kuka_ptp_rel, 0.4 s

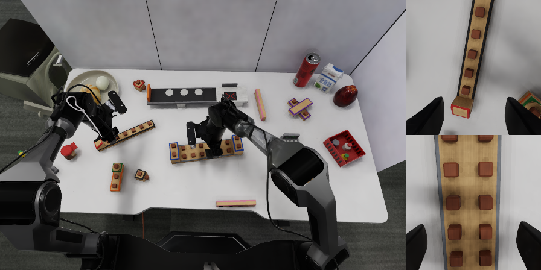R joints 38 127 -97 8 61 -65, 333 4 56, -3 17 -99, 98 18 0, 77. L joints 3 93 -66 0 56 54, 342 321 141, 18 3 -98, -77 -62 -16, 52. Camera 2 0 859, 42 3 -91, 4 -100 -1

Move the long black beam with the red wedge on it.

R: GRIP(77.4)
L: PTP_REL {A1 0.31, A2 8.59, A3 -3.75, A4 -0.13, A5 0.14, A6 4.81}
L: GRIP(51.4)
